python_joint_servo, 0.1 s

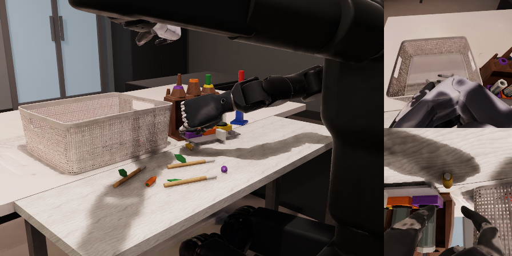R joints -57 -16 70 0 -89 4 46, 475 49 49, 70 -26 -67, 34 94 0, 32, tips 7 92 171, 8 146 180, -12 101 122, -23 102 122, -37 101 124. L joints -89 76 -84 -19 73 -7 21, 469 189 304, 80 -6 -59, -8 -100 0, 38, tips 29 104 164, 31 166 168, 30 111 106, 50 114 101, 65 118 97. Camera -250 746 357, 69 -67 -28, -70 -72 0
right.servo_j([-0.990, -0.273, 1.221, -0.005, -1.561, 0.077, 0.809])
right.gripper.move(0.032)
right.move_thumb(0.007, 0.092, 0.171)
right.move_index(0.008, 0.146, 0.180)
right.move_middle(-0.012, 0.101, 0.122)
right.move_ring(-0.023, 0.102, 0.122)
right.move_little(-0.037, 0.101, 0.124)
left.servo_j([-1.556, 1.321, -1.466, -0.330, 1.282, -0.125, 0.362])
left.gripper.move(0.038)
left.move_thumb(0.029, 0.104, 0.164)
left.move_index(0.031, 0.166, 0.168)
left.move_middle(0.030, 0.111, 0.106)
left.move_ring(0.050, 0.114, 0.101)
left.move_little(0.065, 0.118, 0.097)

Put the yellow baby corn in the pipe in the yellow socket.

right.servo_j([-0.973, -0.265, 1.227, 0.027, -1.573, 0.089, 0.780])
right.gripper.move(0.029)
right.move_thumb(0.007, 0.091, 0.171)
left.servo_j([-1.557, 1.322, -1.467, -0.330, 1.279, -0.125, 0.362])
left.move_thumb(0.029, 0.105, 0.163)
left.move_index(0.031, 0.165, 0.168)
